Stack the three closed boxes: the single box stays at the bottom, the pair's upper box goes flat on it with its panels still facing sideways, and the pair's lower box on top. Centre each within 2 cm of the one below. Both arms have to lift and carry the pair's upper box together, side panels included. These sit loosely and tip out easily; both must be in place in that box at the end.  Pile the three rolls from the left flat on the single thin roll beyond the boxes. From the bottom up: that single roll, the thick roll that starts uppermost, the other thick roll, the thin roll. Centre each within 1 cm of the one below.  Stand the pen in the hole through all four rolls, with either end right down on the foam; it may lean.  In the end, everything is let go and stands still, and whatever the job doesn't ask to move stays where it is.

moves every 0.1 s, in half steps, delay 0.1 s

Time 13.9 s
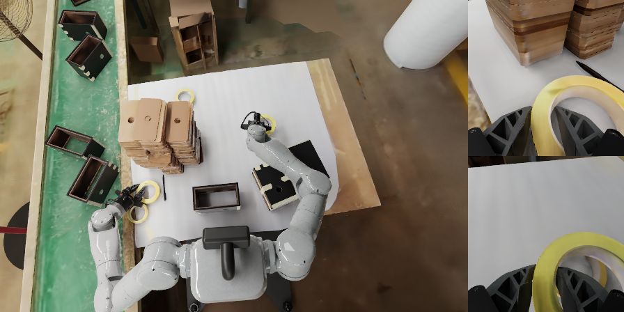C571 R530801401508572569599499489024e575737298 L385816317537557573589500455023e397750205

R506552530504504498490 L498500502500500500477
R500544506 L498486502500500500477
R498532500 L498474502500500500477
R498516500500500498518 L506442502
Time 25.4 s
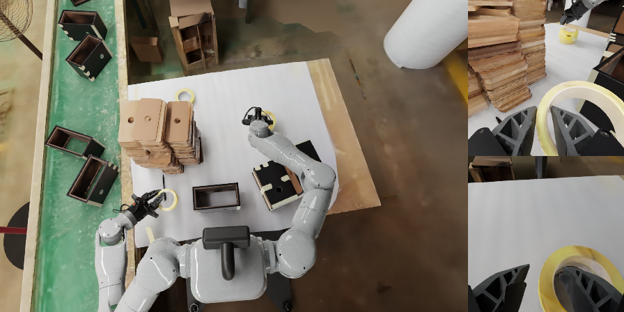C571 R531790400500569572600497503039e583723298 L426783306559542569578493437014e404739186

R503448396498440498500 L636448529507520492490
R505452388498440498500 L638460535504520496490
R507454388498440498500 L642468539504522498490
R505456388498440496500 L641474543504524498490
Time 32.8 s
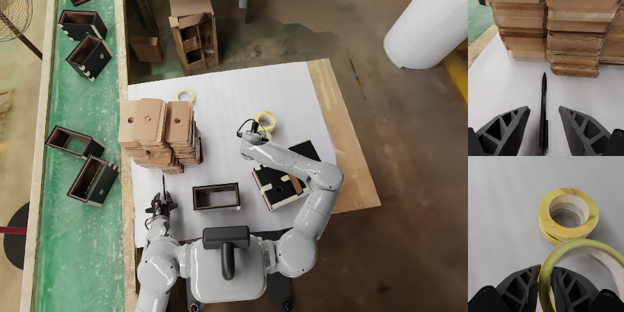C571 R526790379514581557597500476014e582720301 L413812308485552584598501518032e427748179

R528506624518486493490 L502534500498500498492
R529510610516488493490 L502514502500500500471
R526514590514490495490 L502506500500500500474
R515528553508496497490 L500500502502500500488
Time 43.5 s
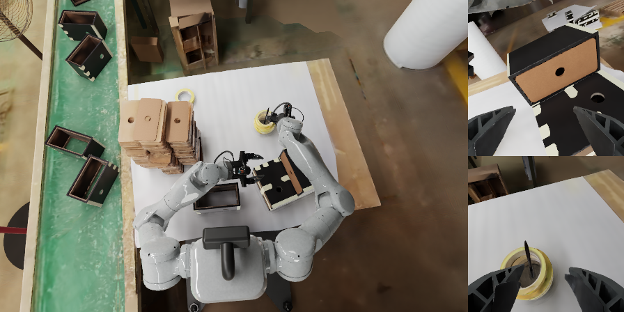C571 R559768389495572570598515492057e600733277 L537763328587545520499542409069e420762272

R606466407503472514514 L584494504529526520507
R603476397501470512509 L584494506529524518500e568468567
R597492394499472510510 L574496505527520516500e565470552
R565504428496484502506 L542498501513512509500
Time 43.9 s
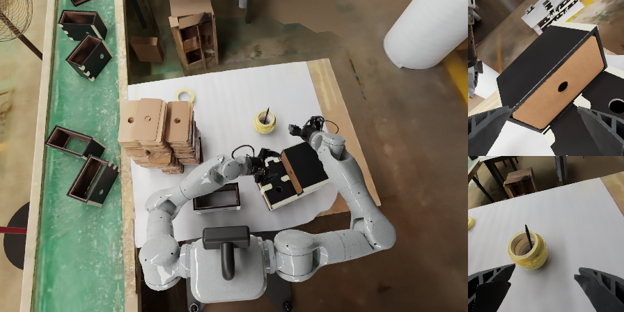C571 R576760370468566568594529516073e616712253 L553763329584552516479558421076e430757284

R563512424494482502500 L538498503513510509500
R536504444498484506500 L526498502510508507500
R565512426494486502500e482402475 L528496496510508507500
R555510397495472512500e478408476 L530500502512508507500
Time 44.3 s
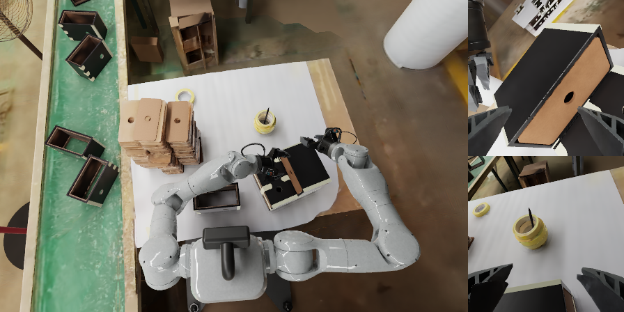C571 R583760359459565563591533526076e616693244 L558762329582555515473561426076e436753289

R573522393492474505500 L530498498510510505500
R560522408492480505500 L518500501506506504500
R538514438494488504500 L508500501
R529510462496492502500 L504498498
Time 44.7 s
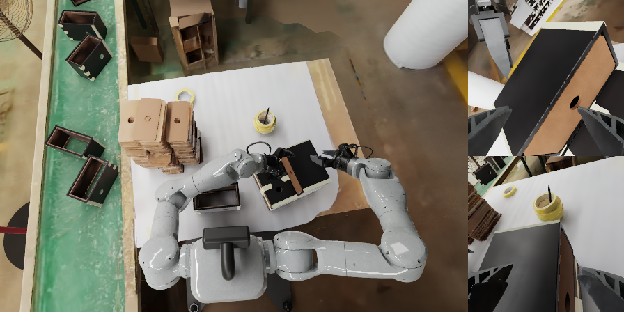C571 R594763338443564551582540541076e613681241 L562762330581557514467564430076e439751292

R513504483
R508504497
hold
hold
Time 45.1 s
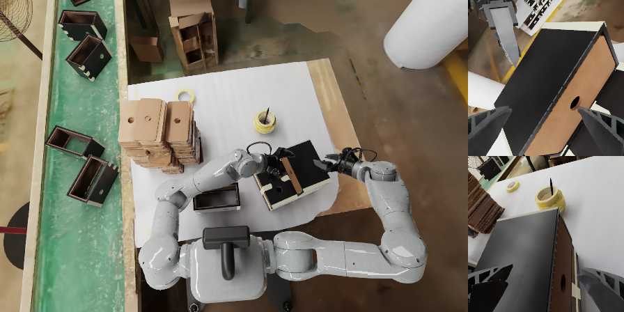C571 R595764336441564549581541543076e613680240 L562762330581557514467564431076e440750292

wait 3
R492500495 L506500502
R484502493 L512502503
R475502488 L522502505
R469502486 L528504508
R473500486 L524502508
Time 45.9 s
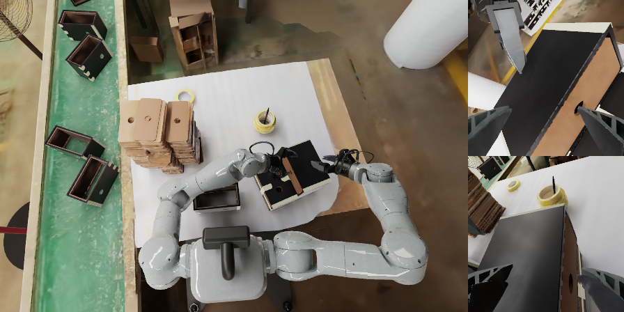C571 R591765334441564549581541543076e612679240 L566763330581557514467564431076e443750293

R479500489 L516504507
R481500491 L512500507
R478500493 L510496505
R478500493 L508494505
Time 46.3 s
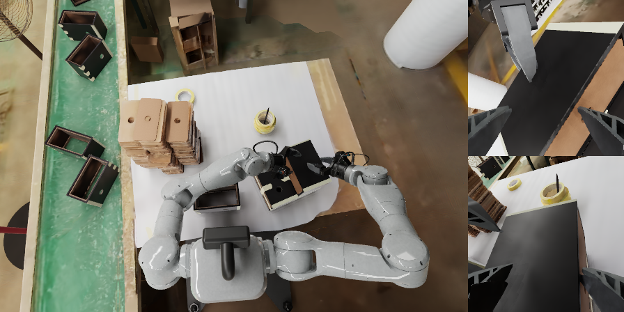C571 R588765333443565550582540542077e612677238 L568763331581557514466564431076e445749293

R476498492 L506492504
R476490492498496504500 L506484502
R478482495498494504500 L506474502
R478468497500494506500 L506462504
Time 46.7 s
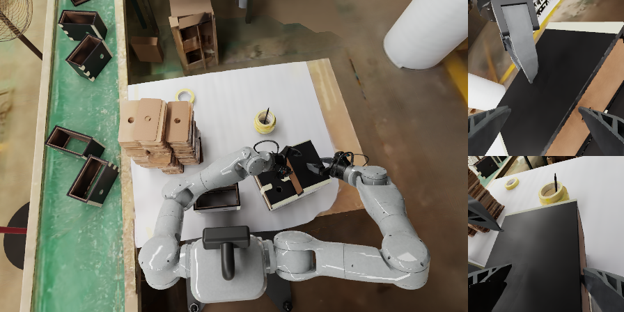C571 R588765332444566550582539541079e611676238 L569763331580559513465563430078e446748294

R480460497500496506500 L506452506
R480464497 L506454506
R480472497 L506462504
R480484495500496504500 L506474504
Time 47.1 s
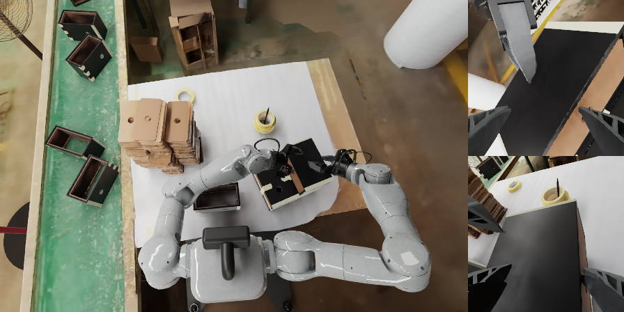C571 R588759333443566550582539541079e610674237 L569758331580559513465563430078e447746295

R480492495500496504500 L506482504
R478496495500496504500 L504484504
R478496495500496504500 L504486504
R480496495500496506500 L506484504
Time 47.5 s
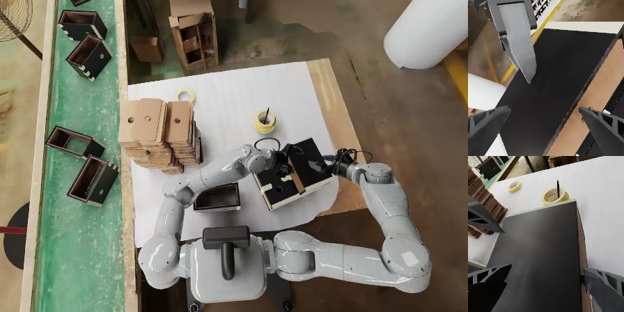C571 R588758333444566550582539541079e609673236 L569757331580559513465563430078e447746296

R480496495500496506500 L506484504
R480496495500496506500e498494506 L506486504
R480496495500496504500e498494506 L504486506
R480496495498496504500 L504486504
R480496495500496504500 L506486504
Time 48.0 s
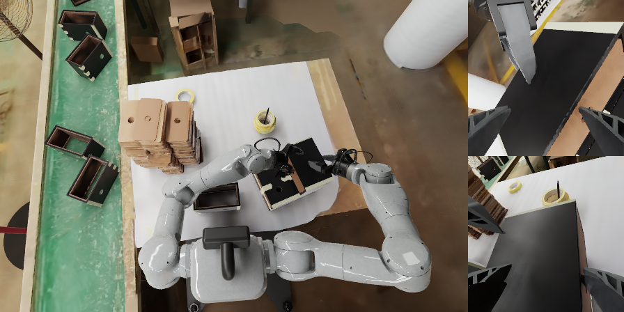C571 R588758333444566550582539541079e609672237 L569757331580559513465563430078e447746296

R480496495500496504500 L504486506
R480496495500496504500 L504486506
R480496495500496504500 L504486506
R473496490500496506500 L496486502
R463496486498494506500 L488486499
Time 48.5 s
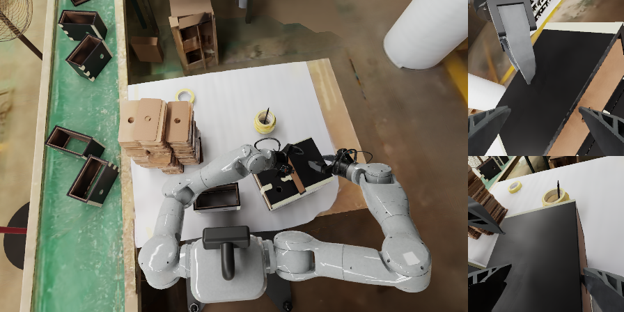C571 R588758333443565550582539542079e609672236 L568756331580559513465563431078e445746295

R441498476498494504500 L465488490
R422496469500494504500 L447488482
R401496455500492506500 L426488471502498498500
R389496449498490506500 L412488464
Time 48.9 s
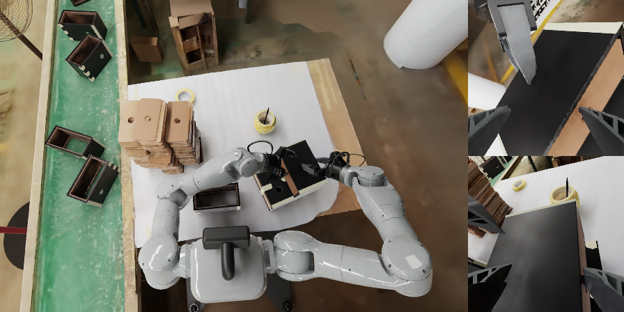C571 R579758329443565549582539543079e607669234 L559757327580559513465563431078e438748293

R387496446498490506500 L410488464
R391494449500490506500 L416488464500498498500
R411500458500492504500e484478497 L436494474
R430506465498492504500e490486505 L455500483e460518465
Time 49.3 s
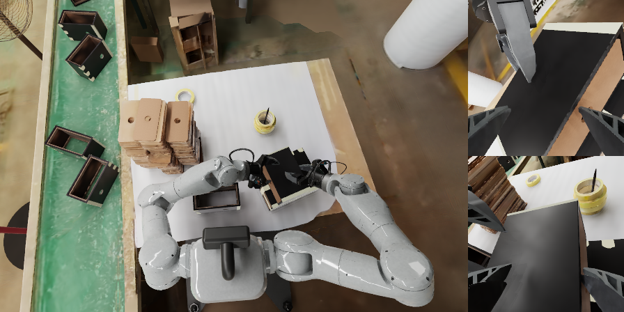C571 R559758320440565548580540546079e604665231 L540757318579560513464562430078e422751286

R454524475496494504500 L478514495e480522469
R471534484498496504500 L494524504
R477528486498496506500 L500520506
R479516487498496506500 L502512506
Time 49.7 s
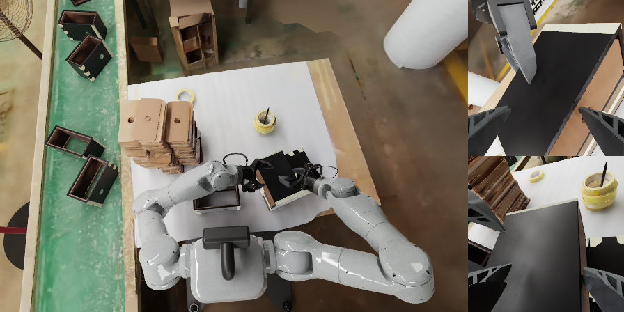C571 R556764318440565547579539546079e604665233 L537762316579560512464562430078e418754282

R483506491498496506500 L501502508
R485504491498496506500 L501500508
R494500494498496504500 L496500506
R502498498 L492502501
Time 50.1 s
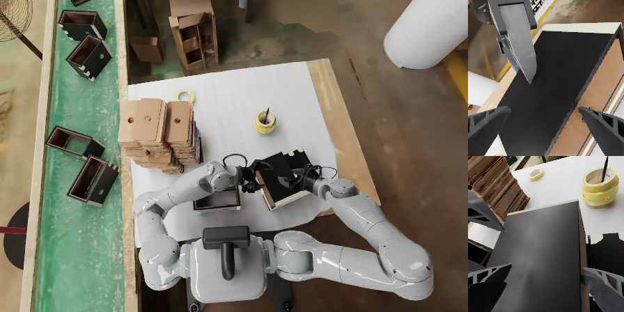C571 R556765318440565546579540546079e605667234 L537763316579559513465562430078e417755280

R512498503 L484502499
R520500507 L476500494
R522490507 L478490495
R518480503 L482482495
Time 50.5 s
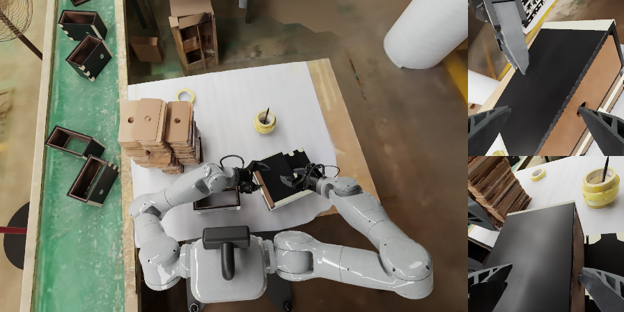C571 R559764319437564544577542547077e605667234 L533763315580559514465563430077e413754278

R531464514 L476468494
R543454523502498498500 L466454492
R547482553506496498500e510510529 L470460496
R543516577506496496500e530542556 L480472499
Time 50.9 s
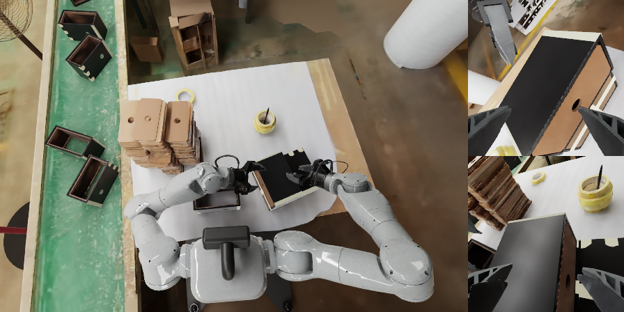C571 R566758324437564545577541550077e607669236 L528756313580559513465563430077e411753278

R526554594500490494478 L490486499
R515568607501486492479 L496494502
R493572604503486490489
R492548566500494494500
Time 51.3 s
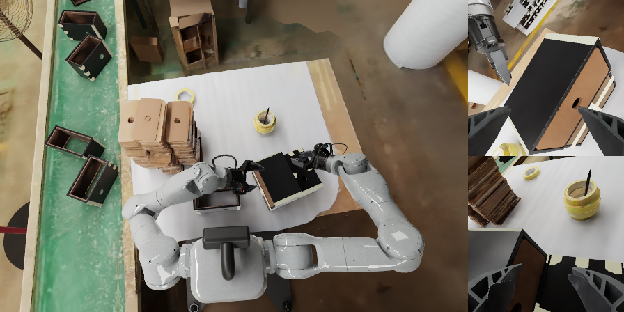C571 R570771344439569538574534557056e614684249 L527754313580559514466563430077e409752278

R503526544500500498500e497518546
R497532544500494494500e481476571
R486540527497492492500
R476560534495490492500
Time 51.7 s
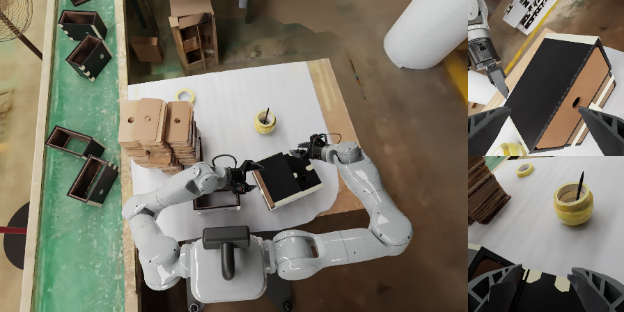C571 R569774352439569539574532559056e614693258 L527754313580559514466563430077e409752278

R478570553495486486500
R481560541495488486500
R487544521495492492500
R495520510
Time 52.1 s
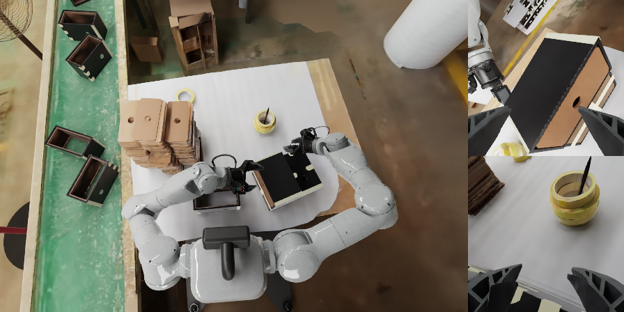C571 R565786361442575533572528564056e606690276 L527754313580559514466563430077e409752278

R498506504
hold
hold
hold
hold
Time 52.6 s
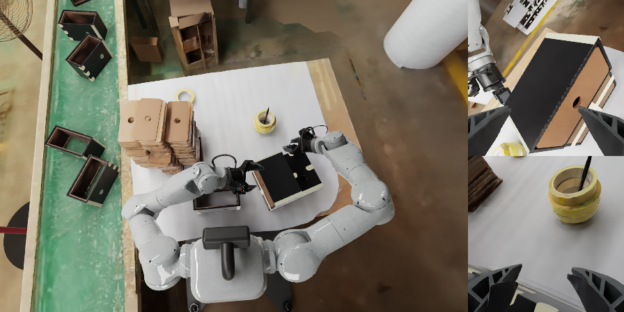C571 R565786361442575532572528564056e605690278 L527754313580559514466563430077e409752278

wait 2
R502510500 L502500496
R502522500 L503500492500502502500
R506542498 L507504482502504504500
R508556501 L514506475502506506500
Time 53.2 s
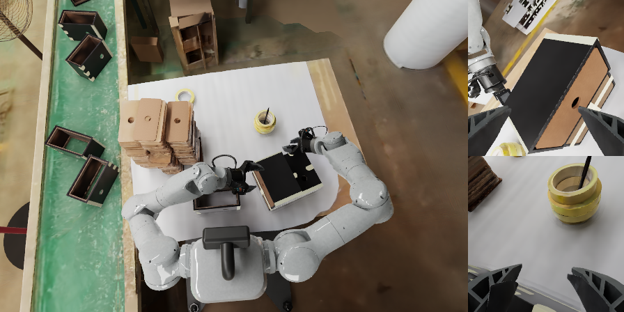C571 R566790362442575532571528564056e604692280 L527754312579560514465563431077e410751279

R513548487 L520508463503510508500
R514532477 L523508457505510510500
R518512467500502500500 L530512446505512512500
R521506457 L534514440507514513500
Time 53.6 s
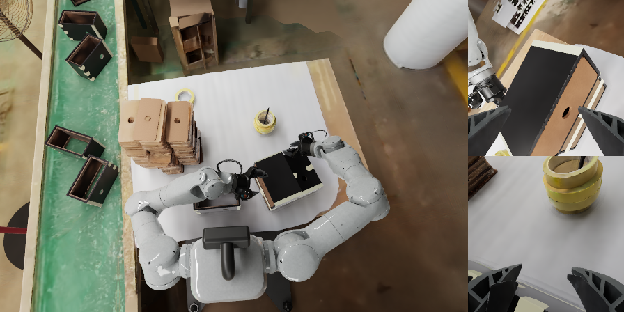C571 R568796359442575532571527564056e605694279 L532756304575565511456562435077e414750283

R528502444500504500500 L540520439509516513500
R535504430 L544524439511518515500
R537506422496506500500e547528403 L546528441513518515500
R537506424496506500500e546550385 L548530445515518515500
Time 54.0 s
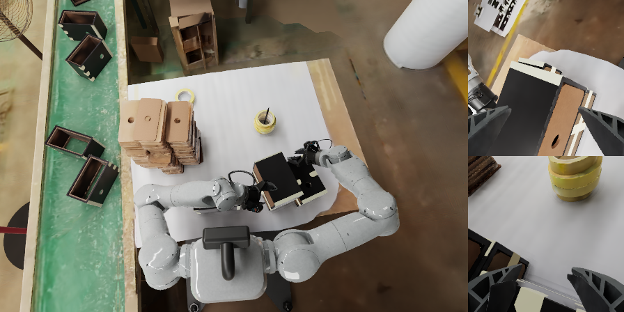C571 R573796349443575534572526564056e611695268 L539760294571570508445562444077e421748288

R530504436498506502500 L551534451515518513500
R513502459500504504500 L532522474509510509500
R509498456502504504500e492436499 L532524476511510509500
R524498439e483400517 L548534475519514509500
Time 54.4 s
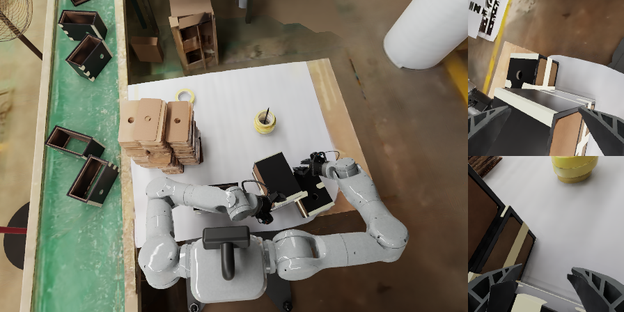C571 R578796337442573536574528561056e616699252 L548766286566575509435562456077e434745295

R539508424496502494500 L558544470521518509500
R526510442496504496500 L557546480524516508500
R517510455494502498500 L559546486526516506500
R505496478 L559550492526516506500
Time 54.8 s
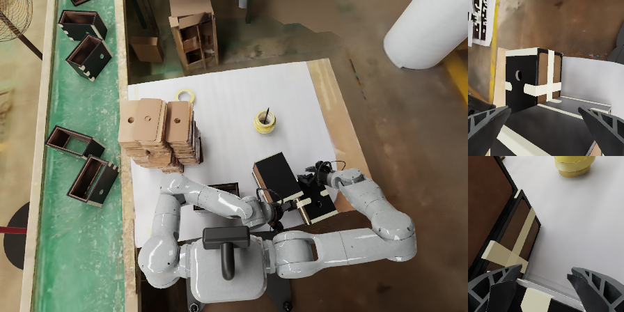C571 R583795328444574537575527560056e613686254 L559773282564576514429565473077e445743297

R501484492 L558552500526514504500
R500454504498502502500 L554550506526512502500e549504491
R503430514498504504500 L551546509526512502500
R534444494491514513514 L544542507520512501500
